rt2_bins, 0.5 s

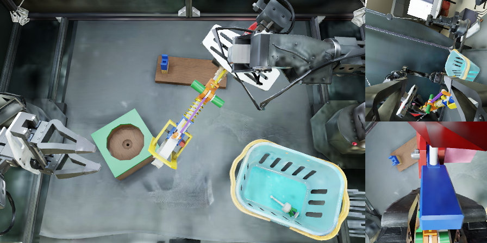R 71 -86 301, 43 9 -90, -50 -81 -32, 19. L -154 156 384, -25 -97 -7, -25 14 -96, 60. Camera -248 -5 862, 32 2 -95, 2 -100 -2

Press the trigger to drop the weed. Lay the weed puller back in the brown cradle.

0 156 133 99 134 160 65 255 128 128 128 128 129 128 5
